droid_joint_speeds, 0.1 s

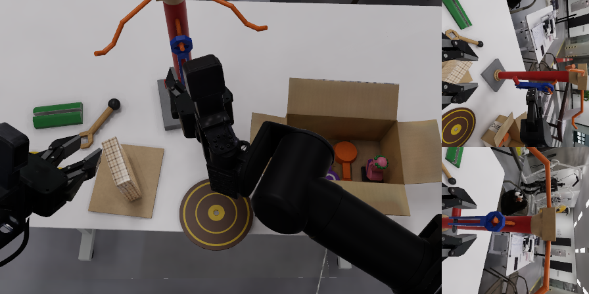R joints -39 -13 62 -98 -50 25 -45, 536 122 252, 87 37 -31, 40 -92 1, 43. L joints 48 67 20 -133 58 16 7, 391 278 221, 77 -39 -50, -45 -89 0, 37. Camera 137 33 861, 40 4 -91, 9 -100 0

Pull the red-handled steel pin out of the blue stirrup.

[-0.10, 0.18, 0.01, 0.41, 0.08, -0.12, 0.19, 0.60, 0.00, 0.00, 0.00, 0.00, 0.00, 0.00, 0.00, 0.66]
